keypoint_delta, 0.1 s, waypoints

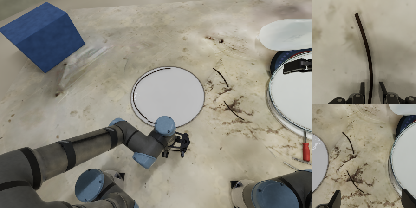R 429 442 350, 5 87 49, 100 -1 -10, 88. L -21 839 212, 0 100 -1, -25 -1 -97, 24. Camera 873, -9 86 50, 99 10 0

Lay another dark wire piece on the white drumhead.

L504518498501499505498499496
